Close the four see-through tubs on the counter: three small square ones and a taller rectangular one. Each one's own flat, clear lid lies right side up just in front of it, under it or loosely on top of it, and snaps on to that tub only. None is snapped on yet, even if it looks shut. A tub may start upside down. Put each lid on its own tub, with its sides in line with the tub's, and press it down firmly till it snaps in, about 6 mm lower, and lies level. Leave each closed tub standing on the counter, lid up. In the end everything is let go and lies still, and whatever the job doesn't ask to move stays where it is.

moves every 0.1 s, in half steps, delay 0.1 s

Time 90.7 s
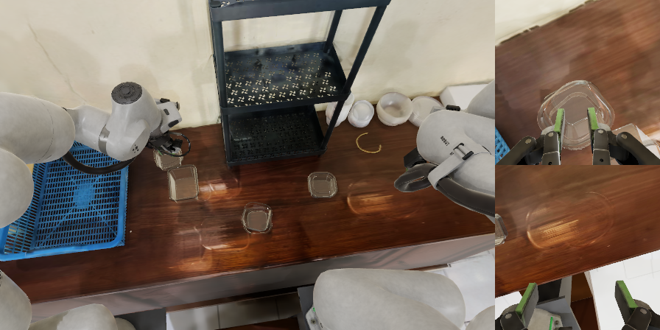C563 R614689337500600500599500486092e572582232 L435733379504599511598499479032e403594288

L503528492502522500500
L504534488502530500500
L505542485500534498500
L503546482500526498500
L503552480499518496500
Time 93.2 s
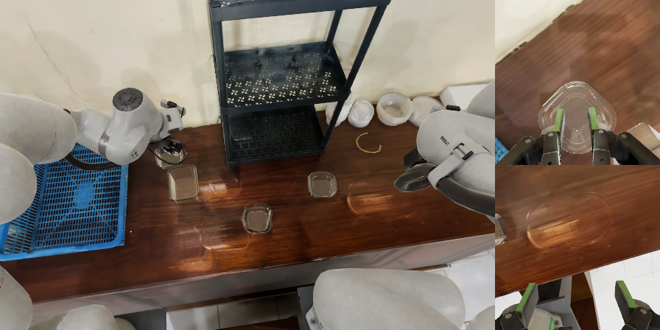C563 R614689337500600500599500486092e572582232 L435735381504599516592503460033e403595290

L501558472494518497500
L501558472494522497500
L501558470494522497500
L499558469492516497500
L499558467492512497500
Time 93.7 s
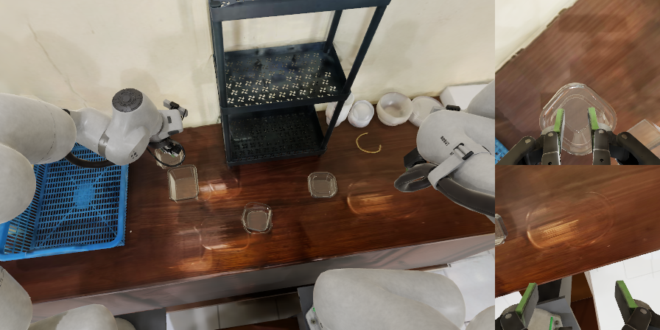C563 R614689337500600500599500486092e572582232 L435735382505598517588504452033e402595290

L499558467492508497500
L499558467492506497500
L497558467490504496500
L497558467490504496500
L497558467490504496500
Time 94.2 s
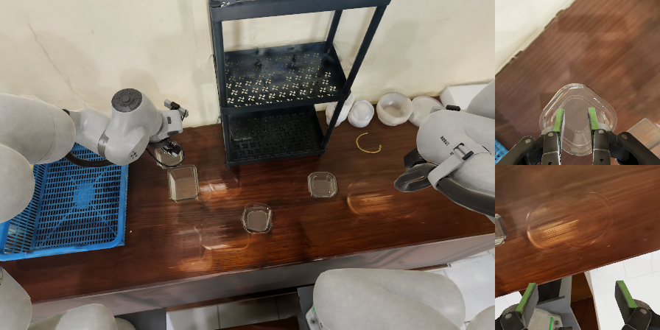C563 R614689337500600500599500486092e572582232 L435735382505598517587504451033e402595290

L497558467490504496500
L497558467492504499500
L497558467492504499500
L497556467487504492500
L497554467484504485500
L497554467484508485500
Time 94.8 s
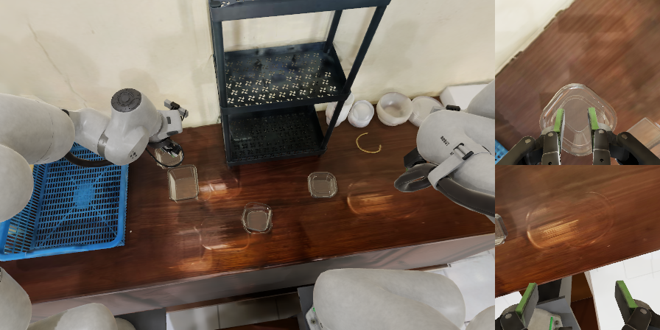C563 R614689337500600500599500486092e572582232 L435735382506598517586503450033e401596290

L500554465485510490500
L500554465487518494500
L500552465486522498500
L500552465486518498500
L498554465486512498500
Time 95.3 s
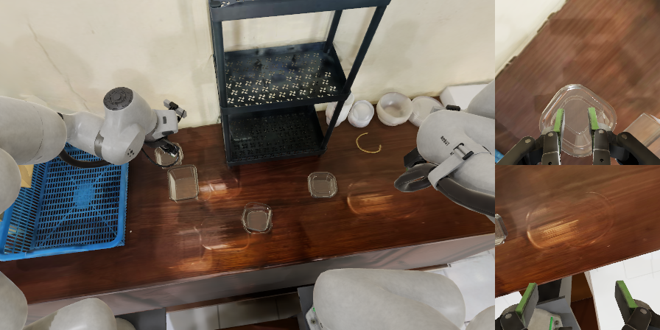C563 R614689337500600500599500486092e572582232 L436735382512598516582499443033e397597290

L498552465486508498500
L498552465486506498500
L498552465486504498500
L498552465486502498500
L498552465486502498500
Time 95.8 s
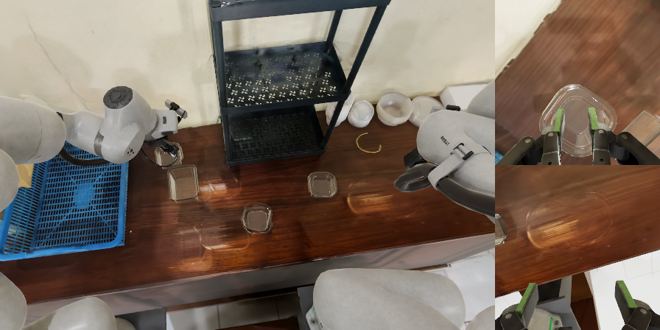C563 R614689337500600500599500486092e572582232 L436735382512598515581499441033e396597290

L498552465486502498500
L499522469486502498512
L500490476486502498512
L519450460485498495510
L542406452488494496500
L565404421488488498500
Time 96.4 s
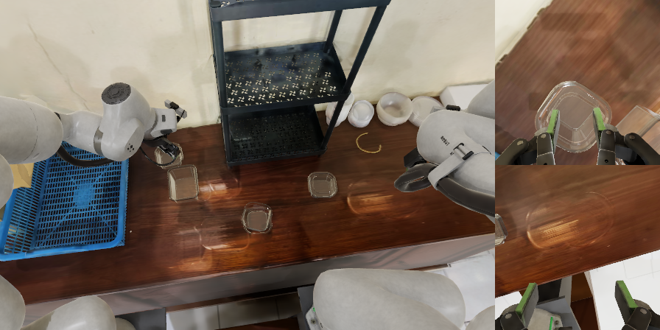C563 R614689337500600500599500486092e572582232 L438733379515598510581493442045e396596289

L579418385488484502500
L585450350487480504500
L584474333485476506500
L578486332487472508500
L572490341489470508500
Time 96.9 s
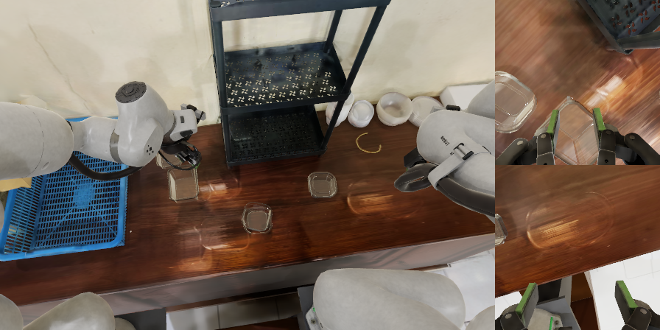C563 R614689337500600500599500486092e572582232 L459721361521598502585482450045e404587277

L580494357491470509500
L588500372491470507500
L602508395493468507500
L618514412491468505500
L610530433493472503500
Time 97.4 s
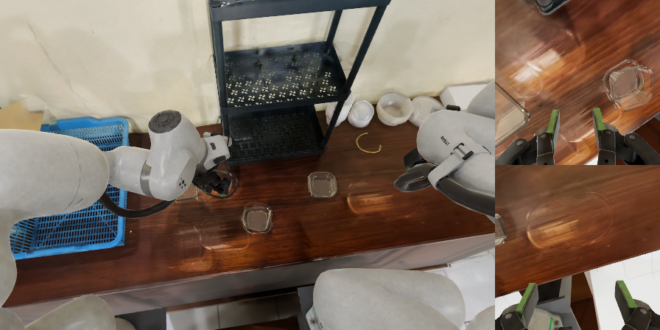C563 R614689337500600500599500486092e572582232 L480721337522597495592478467045e416582267

L600548447494476501500
L564562470494482499500
L539570486494488499500
L516558499496492499500
L508544503
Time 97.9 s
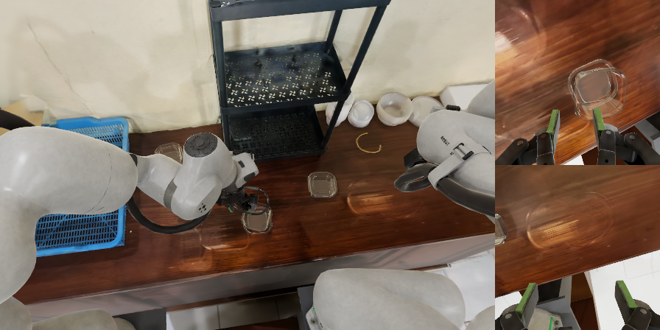C563 R614689337500600500599500486091e572582232 L495728328521598494595478477045e419585274

L505526505
L505512505
L503502505
L504500503
hold
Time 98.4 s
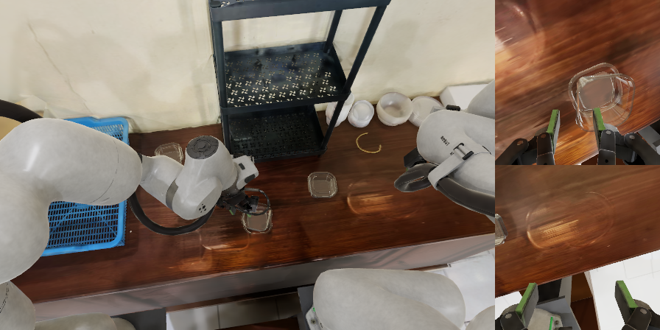C563 R614689337500600500599500486091e572582232 L496732328522597492595477479045e419588280

hold
hold
hold
hold
L496500499
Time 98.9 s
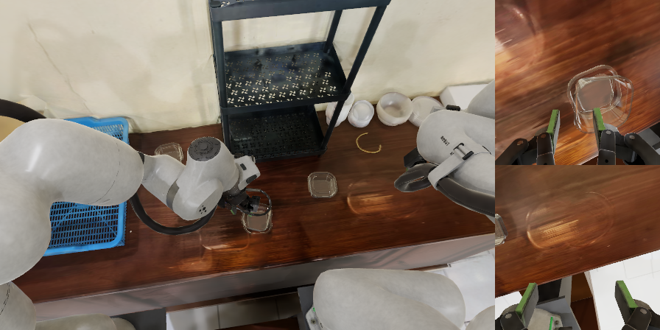C563 R614689337500600500599500486091e572582233 L497733328522597494595477480045e419588280

L496498499
L496498499
L496498499
L503516494500498500500
L509532491500494500500
L516548488500492500500
L523560485498490498500
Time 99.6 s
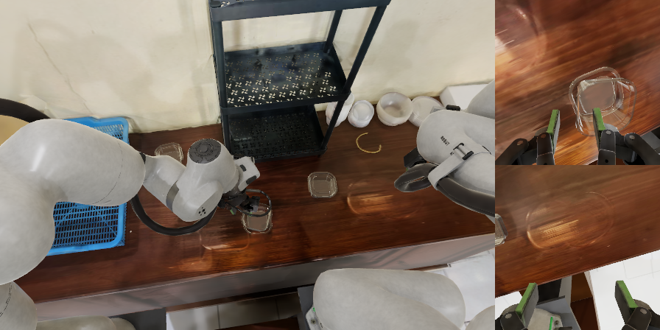C563 R614689337500600500599500486091e572582233 L496734328521598496596478481045e420589281

L518548487498492498500
L510532489496496497500
L505516495498498500460
L502508500498498500460
L504504503498498500460
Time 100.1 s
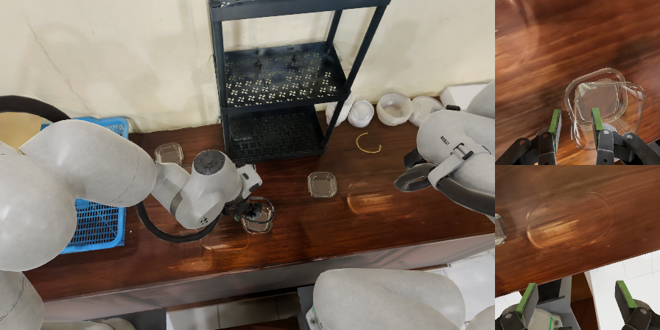C563 R614689337500600500599500486091e572582233 L498740326522598496596478484036e424592285

L504504501498500500469
L504504501498500500480
L504504501498500500490
L502504500
L500506498
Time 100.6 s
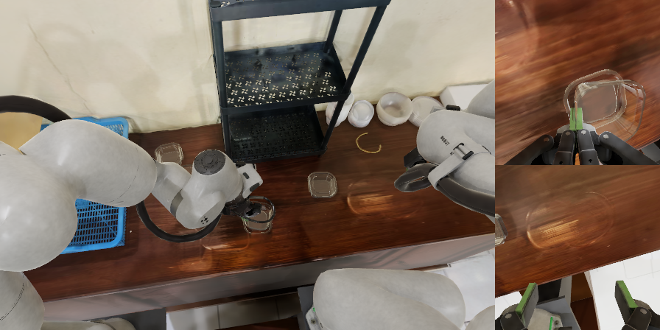C563 R614689337500600500599500486091e572582233 L499740326522597496596478485002e424592285

L500506498
L500506498
L498506498
L498506498
L498504498
L498504498
L498504498
L498504498
L498504498
L498504498
L498504498
L498504498
L498504498
L498504498
L498504498
L509478497
L519452495
L566444490498498500500
L609442487500494500500
L643456483502494502500
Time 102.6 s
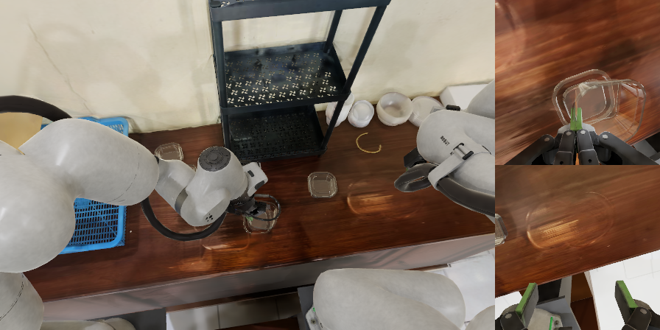C563 R614689337500600500599500486091e572582233 L504737326523597495596477486001e425592285

L664470478502494502500
L653494482502494502500
L635516491
L593536503
L559548510
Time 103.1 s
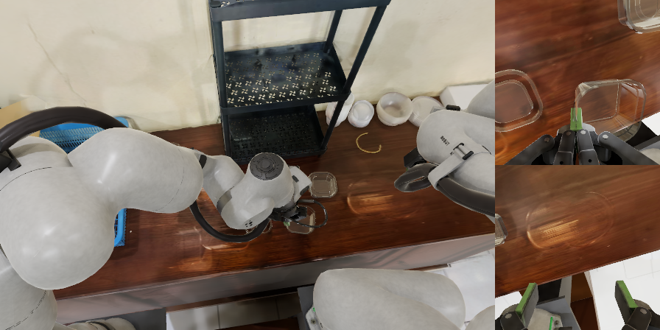C563 R614689337500600500599500486091e572582233 L531734321522597497597477489001e438595284

L530544513
L518532515
L514514512
L511504510
L507504505
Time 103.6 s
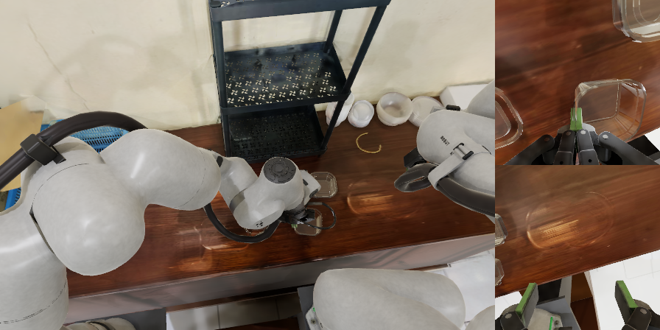C563 R614689337500600500599500486091e572582233 L536741322522598496597478489001e444602288

L506504503
L506504503
L504504503
L504504503
L504504503
L504504503
L504504503
L504502503500498498537
L504502503500498498537
L504502503500498498534
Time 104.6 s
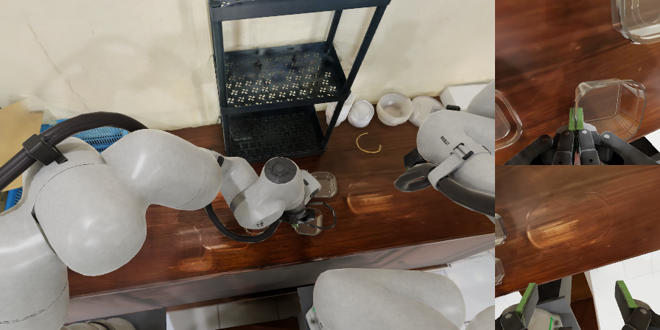C563 R614689337500600500599500486091e572582233 L536741322521598496597478490009e444602288

L508496503502500498523
L508490503502500498514
L506488501
L502490500
L498492500
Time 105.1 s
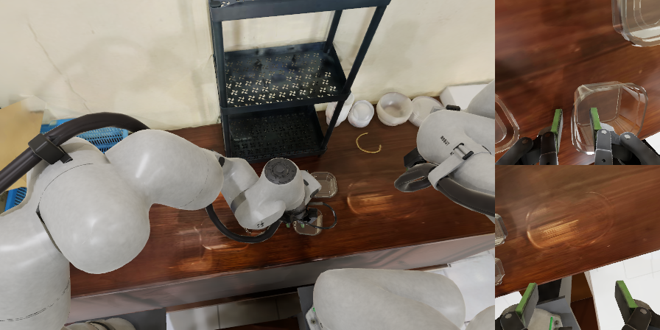C563 R614689337500600500599500486091e572582233 L537742322522597496597478490038e445603288

L496494499
L496494499
L496494499
L494496499
L494496497
L486470498
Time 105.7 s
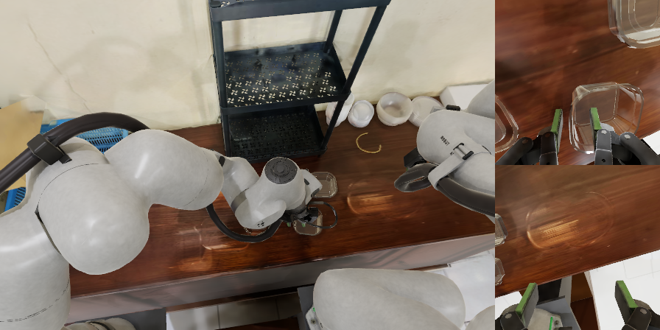C563 R614689337500600500599500486091e572582233 L537741323522597497597477490038e444602288

L480444497
L445418501498494512500
L410404504496488522500
L375446508496478538540
L353492507496472548540
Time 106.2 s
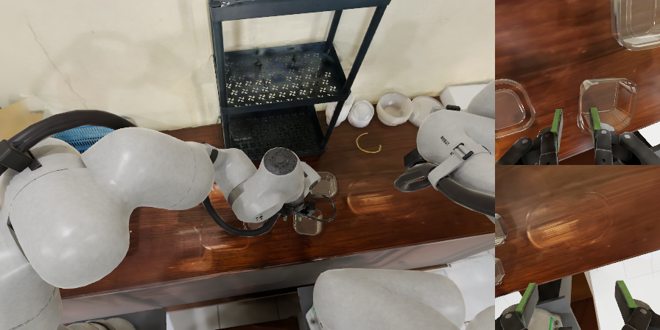C563 R614689337500600500599500486091e572582233 L531732325517599498598483494039e441597283

L368542501497472546540
L394576501498476540540
L438582496498486526531
L468580495495492515521
L491564494495498507511
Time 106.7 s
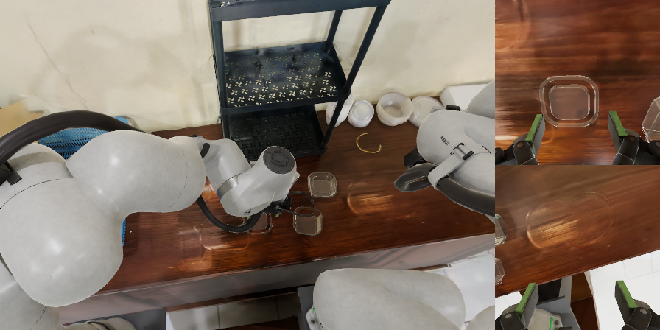C563 R614689337500600500599500486091e572582233 L510737327493600499599507509084e440593279

L502548498
L510532504
L513522506
L513516506
L513514506
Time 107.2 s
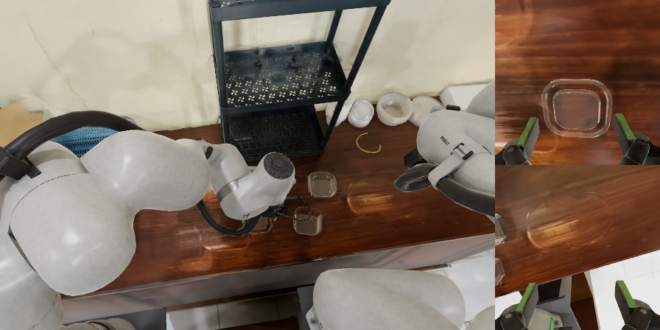C563 R614689337500600500599500486091e572582233 L508743325490599497599510510091e442596282

L513516506
L512514504
L508512503
L506508501
hold
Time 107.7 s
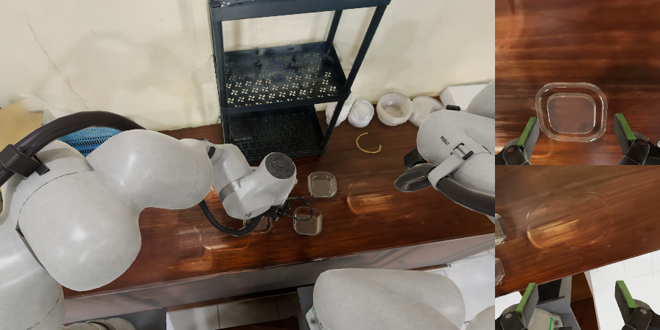C563 R614689337500600500599500486091e572582233 L509744326491600497599510509091e443598283

hold
L498496500
L498496500
L496496499
L496496499
L496496499
L496496499
L496496499
L496496499
L498496500
L498496500
L496496497
L496498497
L496498497
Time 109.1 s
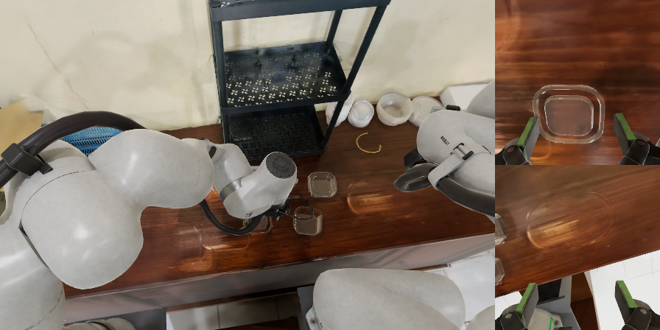C563 R614689337500600500599500486091e572582233 L510744326491600497599509509091e443598284

L496500497
L496500497
L496500497
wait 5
L500504500500502500500
L500508500500506500500
L500510500
L502514502
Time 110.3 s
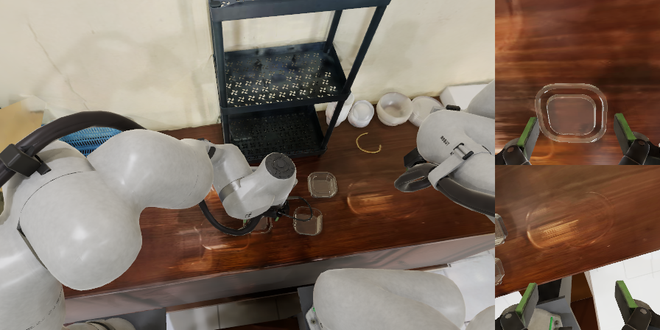C563 R614689337500600500599500486091e572582233 L509744326490599497599510508091e443598283

L504516503
L506520503
L506522503
L508524501
L510526502
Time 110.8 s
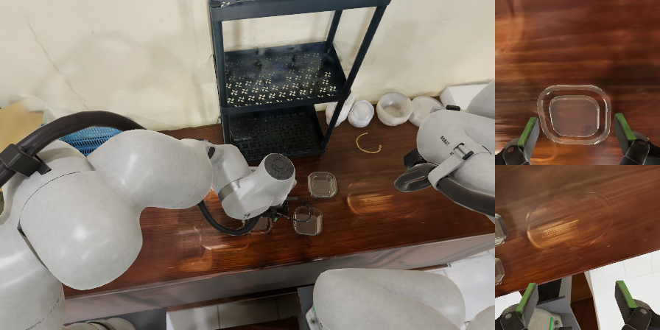C563 R614689337500600500599500486091e572582233 L508745326490599497599510507091e443598283

L510528502
L512528502
L512528502
L512528502
L512530502
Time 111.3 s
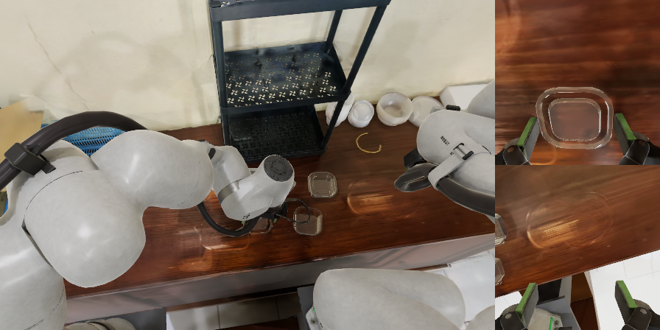C563 R614689337500600500599500486091e572582233 L508747326490599497599510506091e444599284

L512532502
L500500500
L500500500500500500500
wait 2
L495500503
L491502505502498498500
L481502503
L473502502
L478502500
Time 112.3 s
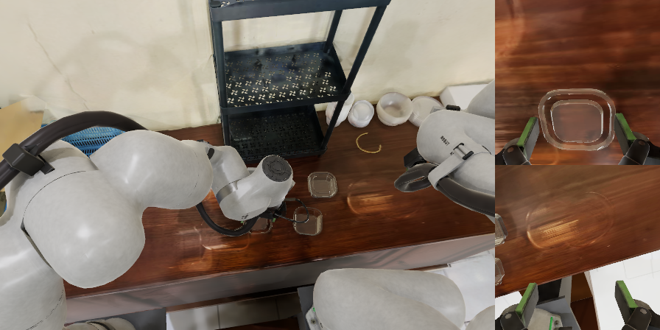C563 R614689337500600500599500486091e572582233 L507747326490599498599510506091e444598284

L480502501
L482502501
L484504499501500496500
L486506500501500494500
L488508500501500492500
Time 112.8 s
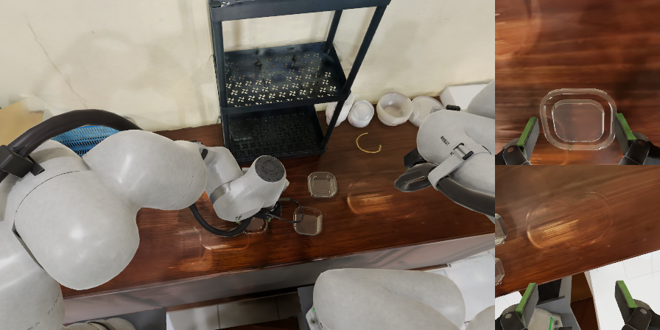C563 R614689337500600500599500486091e572582233 L503747326491600498599509507091e442597283

L492508499500502490500
L494508499500502490500
L496508497500500488500
L499508496500500488500
L501508494500498488500
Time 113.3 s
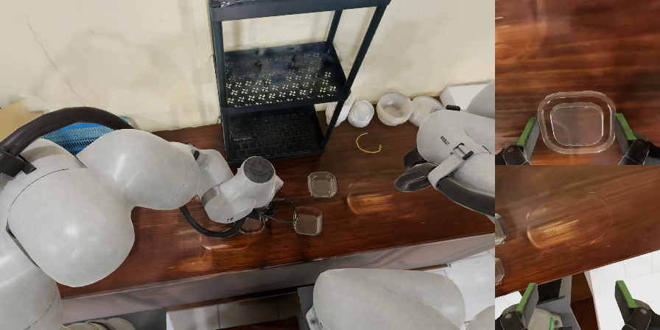C563 R614689337500600500599500486091e572582233 L502748327496600499600504506091e440596283

L503510494499498492500
L505510495
L505510495496500497479
L505510495496500497479
L503512494496498497482
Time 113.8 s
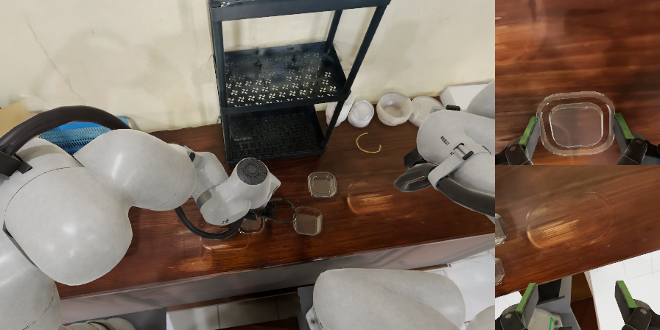C563 R614689337500600500599500486091e572582233 L502748327500600500600500506088e439596284

L503512494496498497482
L503512494496498497482
L503512494
L503512494
L503512494
L503512494
L503512494
L503512494
L503512494
L503512494
L505512495
L505512495
L505512495
